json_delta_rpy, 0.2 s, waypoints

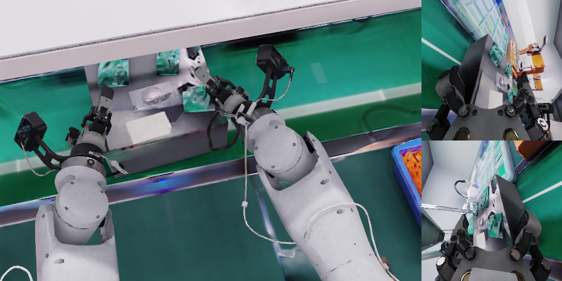R 734 -76 153, 90 30 -31, -10 -56 -82, 107. L 718 158 154, 94 -15 -31, 18 -54 82, 114. Camera 247 36 900, 43 -9 -90, -21 -98 0

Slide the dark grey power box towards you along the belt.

{"right": {"position": {"x": -1.1, "y": 31.8, "z": 15.2}, "rotation": {"roll": 1.4, "pitch": 0.2, "yaw": 3.0}, "grip": 0.85}, "left": {"position": {"x": 2.8, "y": -31.0, "z": 14.0}, "rotation": {"roll": -1.6, "pitch": 0.2, "yaw": -3.0}, "grip": 0.90}}
